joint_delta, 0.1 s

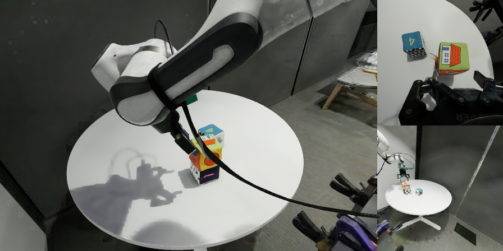R joints 35 50 -3 -72 -18 96 -36, 583 268 162, -15 -52 -84, -97 25 2, 88. Camera 197 529 549, 69 -45 -56, -57 -82 -5

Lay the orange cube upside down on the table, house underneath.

R507503492503491485508501
